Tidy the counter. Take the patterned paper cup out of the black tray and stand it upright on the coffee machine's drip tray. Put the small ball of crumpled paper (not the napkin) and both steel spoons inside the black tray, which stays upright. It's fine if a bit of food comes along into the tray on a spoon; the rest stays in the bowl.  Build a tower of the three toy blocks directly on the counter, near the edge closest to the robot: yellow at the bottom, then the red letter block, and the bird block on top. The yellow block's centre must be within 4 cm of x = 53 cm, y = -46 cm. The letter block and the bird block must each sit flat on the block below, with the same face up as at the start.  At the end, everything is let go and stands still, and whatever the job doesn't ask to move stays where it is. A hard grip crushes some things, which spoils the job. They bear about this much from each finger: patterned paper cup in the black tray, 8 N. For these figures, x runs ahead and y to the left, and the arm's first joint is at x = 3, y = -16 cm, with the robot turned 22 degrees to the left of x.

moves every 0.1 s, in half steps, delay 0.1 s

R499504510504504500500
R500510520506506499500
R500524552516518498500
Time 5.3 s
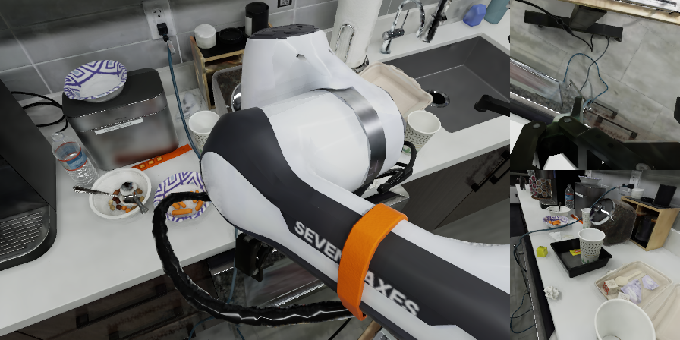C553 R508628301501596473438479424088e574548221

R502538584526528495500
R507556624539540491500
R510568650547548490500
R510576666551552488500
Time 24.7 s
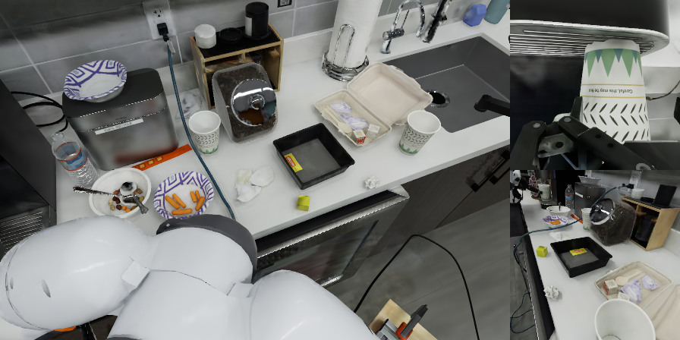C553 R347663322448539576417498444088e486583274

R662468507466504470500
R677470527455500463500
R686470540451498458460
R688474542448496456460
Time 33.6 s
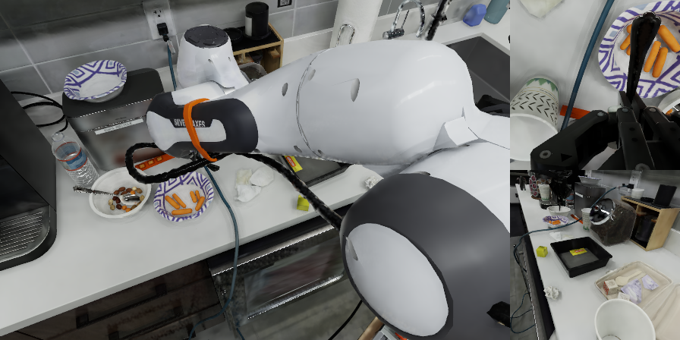C553 R466656379478597511441495419007e542551280

R665508518514474514492
R660510523514476514492
R657512529514476514492
R653516534514478512493
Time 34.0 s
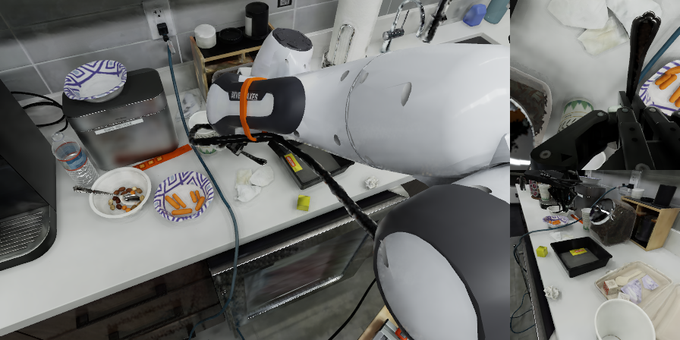C553 R495657385468594513452496413007e547548273

R650516538512480513493
R644518539510480513493
R638520542508478515492
R618524542506478515493
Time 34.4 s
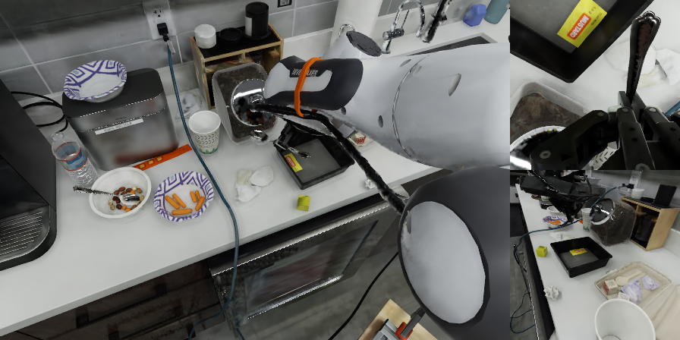C553 R521660391465592517458501409007e553549275

R602526546504480518493
R572536542502482518493
R549546536502484516493
R519562526502488514493
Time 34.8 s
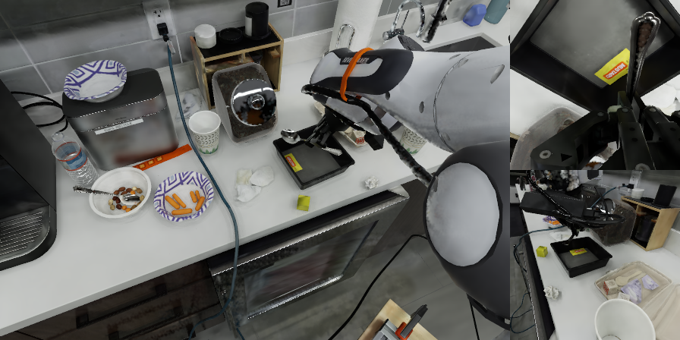C553 R537664396462591517463501407007e560551279

R500572518501490512493
R490574513501492510493
R486574516503494508493
R486566516503494508493
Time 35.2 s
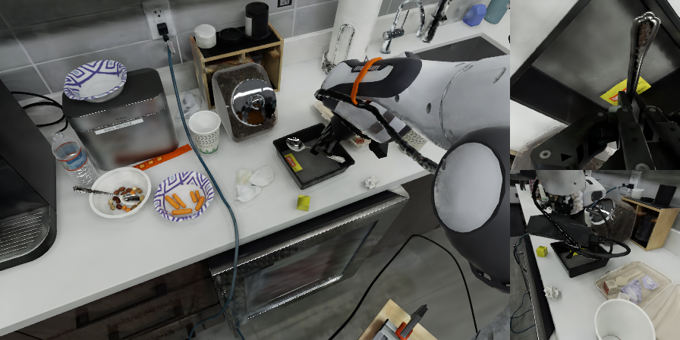C553 R540675397458590514465499406007e565556285

R486560516505496505493
R488548516505496505493
R490540513505496505493
R490526513504496503493
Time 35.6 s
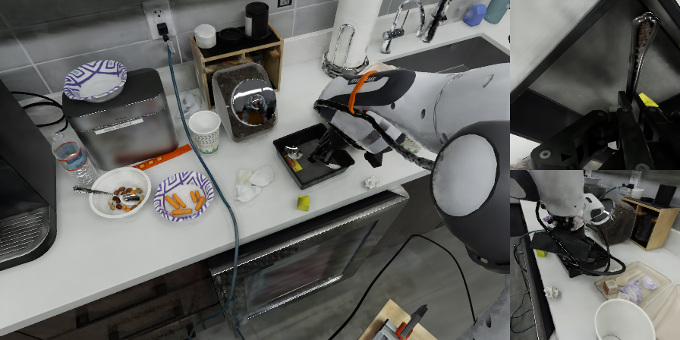C553 R540683397457589514465499406007e567559289

R490516513504496503492
R490506513504496503493
R490502513504496503493
R489502511504496503493
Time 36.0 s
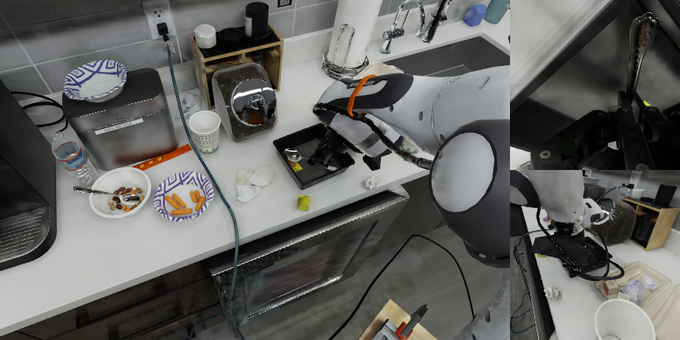C553 R540685397457589515465499406007e567560290

R491504511504496503493
R491504509502496504493
R491504507
R493500505
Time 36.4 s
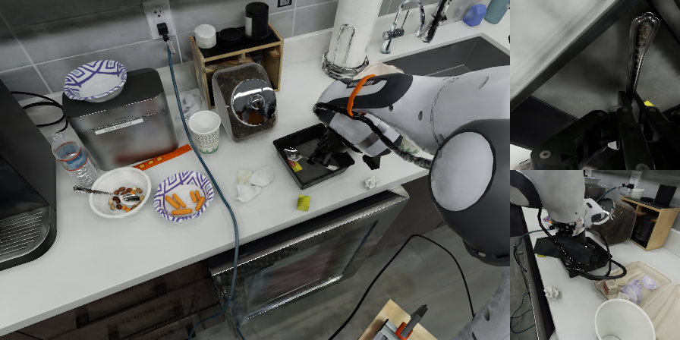C553 R540685398457589515467500406007e568561291

R494498503
R496496500
R496496498
R498496498
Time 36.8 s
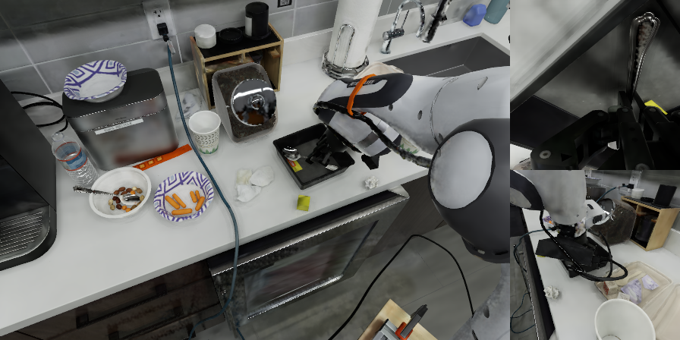C553 R539685399456588515467500405007e568561292

hold
hold
R502498496
R502498496
R502498496
R502498496
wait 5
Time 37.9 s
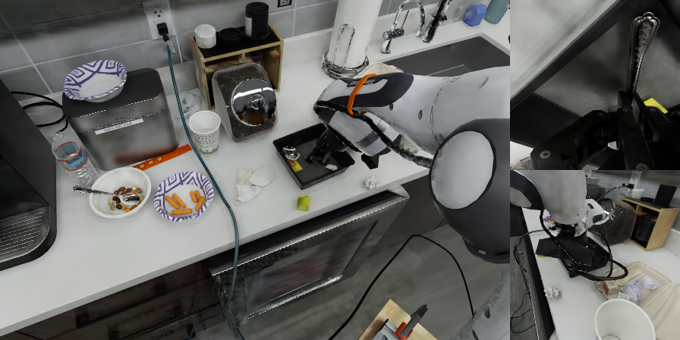C553 R539685399456588515467500406007e568561292

hold
R500500496500500500519
R500500496500500500519
R502500496500500500518
R502500496500500500510
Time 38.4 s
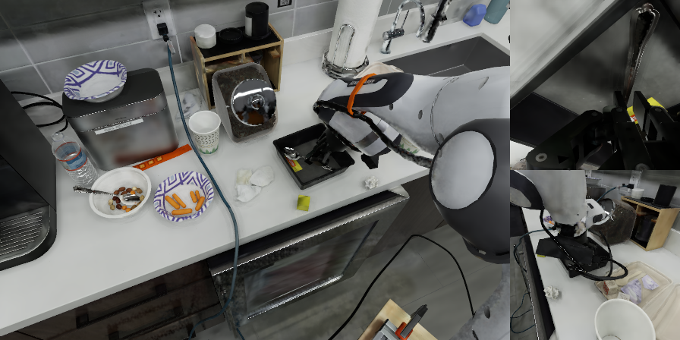C553 R539685399455588515467500406024e568561292

R502500496
hold
hold
hold
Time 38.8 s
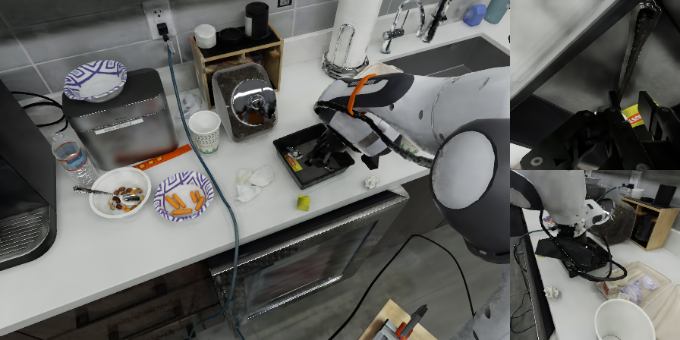C553 R539685399455588515467499406026e568561291

hold
hold
hold
hold
R500486500
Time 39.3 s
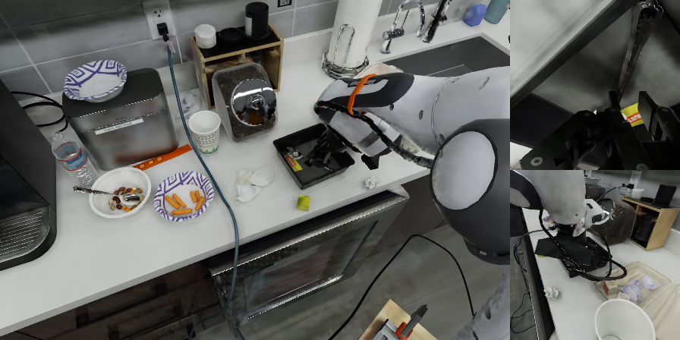C553 R539685398455588515467500406026e568561291

R500474500
R498440500
R498412498
R477408491500498498514
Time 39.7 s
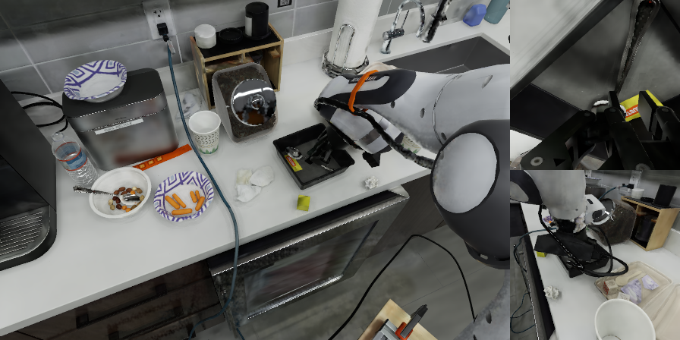C553 R539681398455588515468500405026e567559289

R456416485500498498514
R416442468502496496512
R384464454502496496500
R360480440501494494500
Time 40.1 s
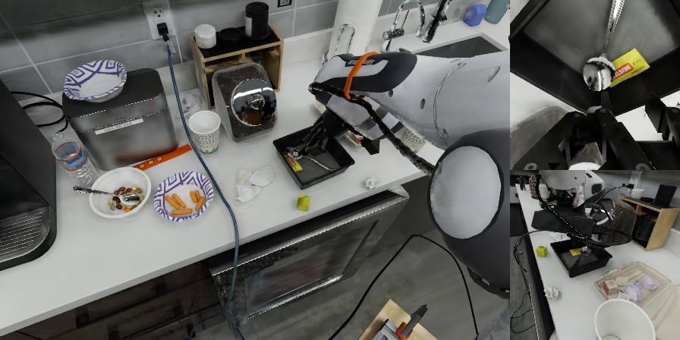C553 R529668395454588515472502404040e561553282

R350484440503494492500
R350484444507494491500
R353480447509496491500
R355480449509496491500
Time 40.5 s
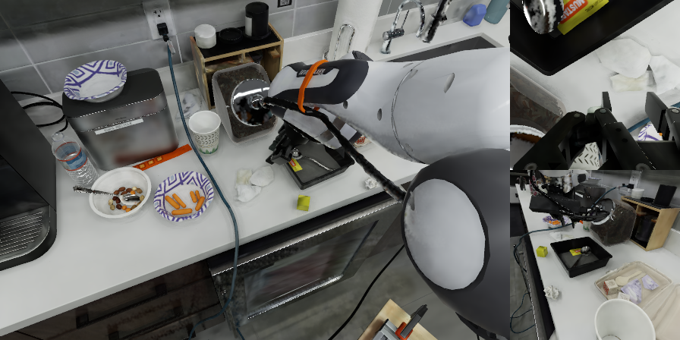C553 R504666385455589512479503402040e552550277

R357478449509496491500
R355478451509496493500
R354478455509496493500
R350480458509494493500
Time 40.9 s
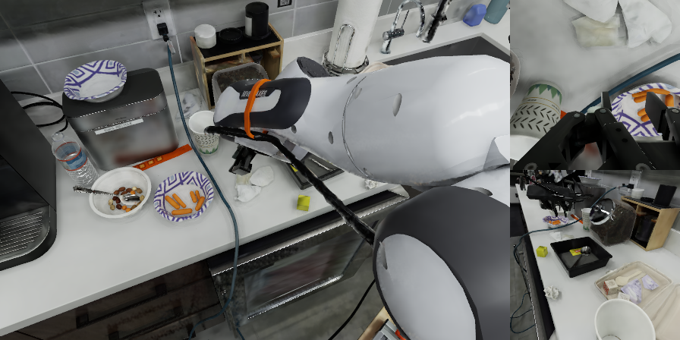C553 R481663376457589512485506401040e545548272

R350482462511494493500
R347484466511494493500
R343486471511494493500
R336488477509492495500
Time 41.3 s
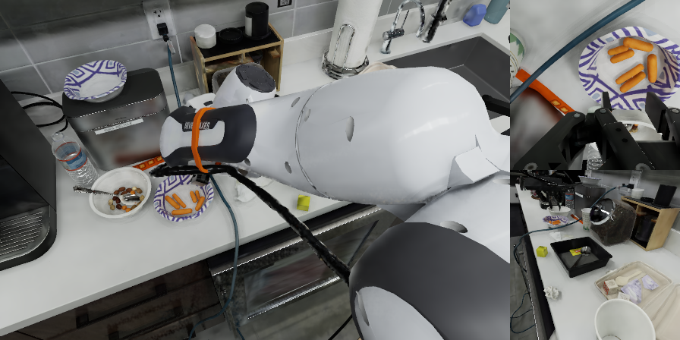C553 R462661367459591513490510401040e540547271

R329492486510492497500
R325502501508492499500
R322512511506494499500
R331520522506494501500
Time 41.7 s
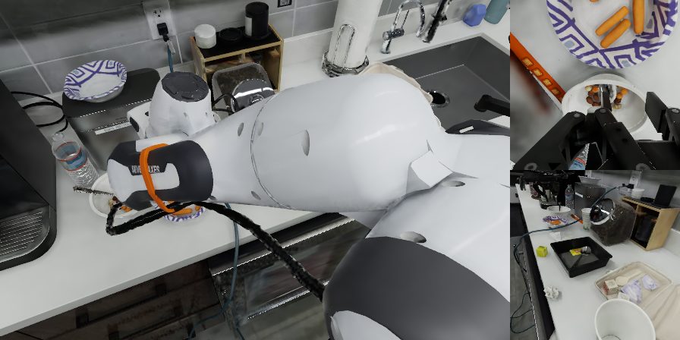C553 R439658360463592514498514401040e534549273

R342526529504496502500
R371528534502496502500
R395528535
R428524535
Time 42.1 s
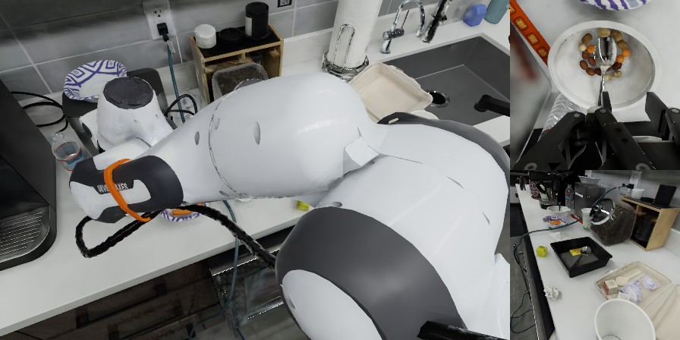C553 R417659359461591514502516401040e527555281

R450520532
R467516528
R477512525
R482512520
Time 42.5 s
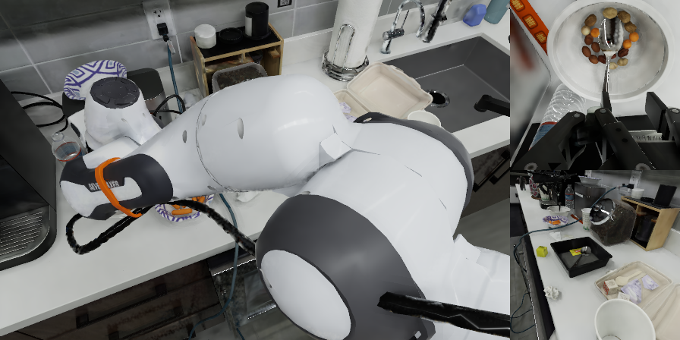C553 R413660360461591514503516401040e525558285

R484512520
R484512518
R484514518
R484512516
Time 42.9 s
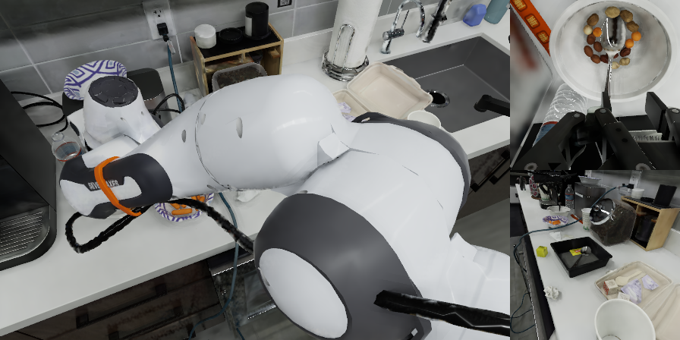C553 R413660361461591514502516401040e524559285

R487510512
R493506507
hold
hold
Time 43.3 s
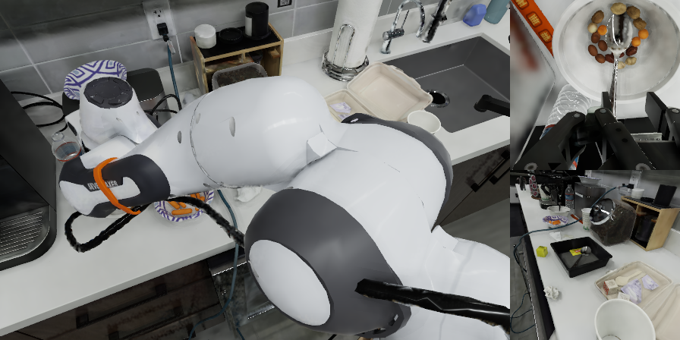C553 R411663363462591515501516401040e522561287

R504496498
R504496498
R503496496
R503496496
R503496496
R503496496
R506496497
R506496497
R506498497
R506498497
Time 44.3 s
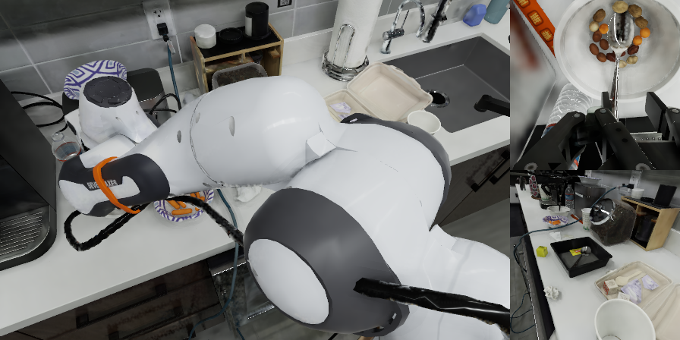C553 R411662363462591515501516401040e522561287

R504500498
R504502498
R504502498
R504502498
hold
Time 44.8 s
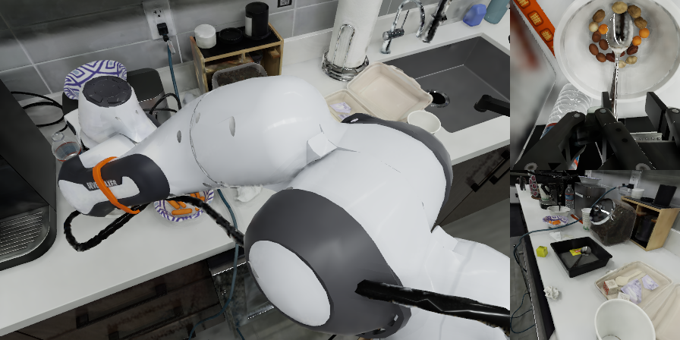C553 R411662363462591515501516401040e522561287

hold
hold
hold
hold
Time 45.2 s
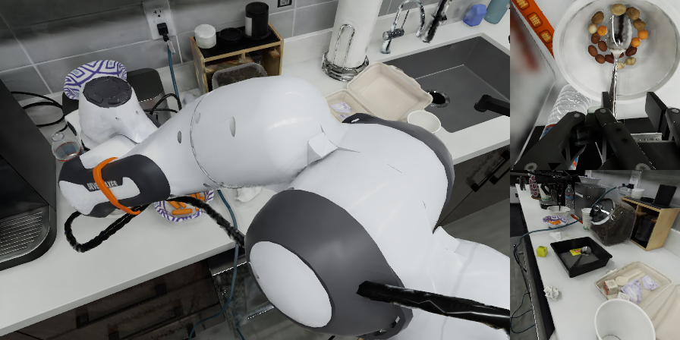C553 R411662363463592515501516401040e523561287

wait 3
R492516503502498500493
R489532507502498500493
R481554512502498500494
R472572519
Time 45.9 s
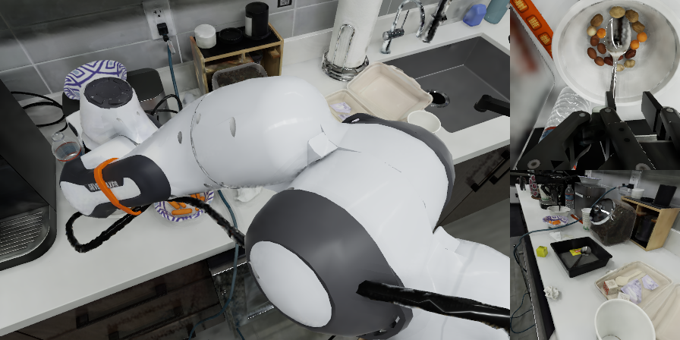C553 R412664362463592514502516401033e522561288

R466576522
R461572525
R457562527
R457554527
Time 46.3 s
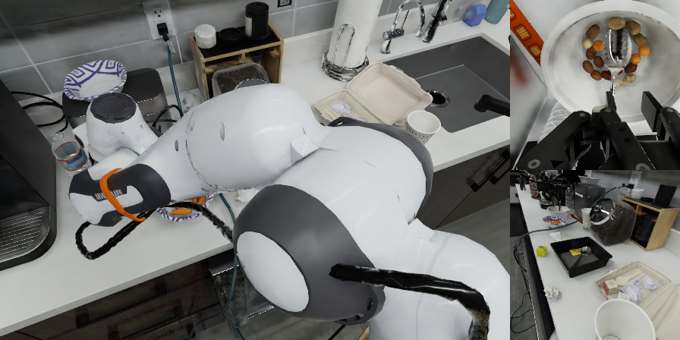C553 R411673363464592514502516401032e519565291

R457546527
R459542525
R464532522
R468524522
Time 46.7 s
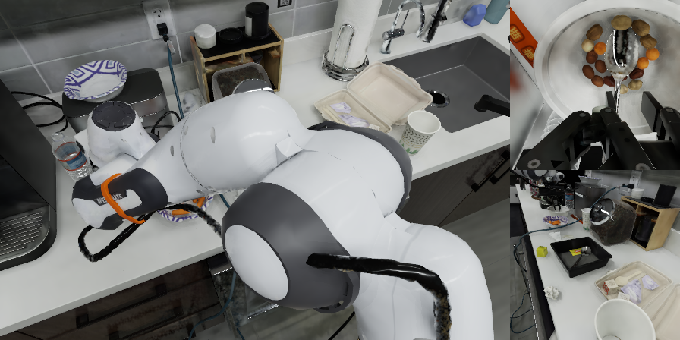C553 R409678364464592514503516401032e517568293

R474516519
R476512519
R478512517
R478512517
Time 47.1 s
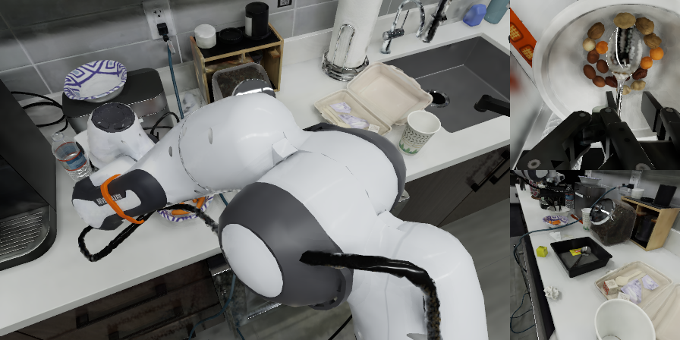C553 R408679365463592514502516401032e516570294

R480514515
R485512510
R491506507
R497500504
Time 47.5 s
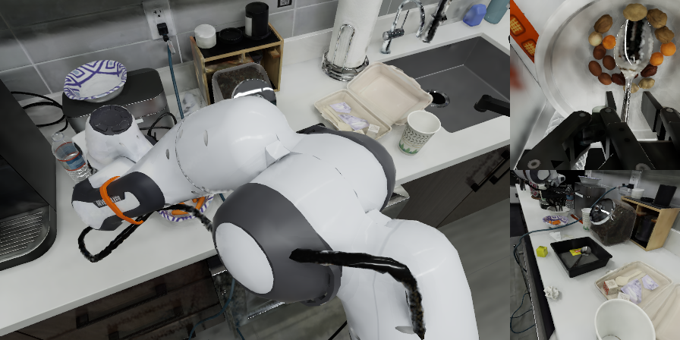C553 R405681366463592515502517402032e515572295

R500496502
R504494498
R503496496
R505498495
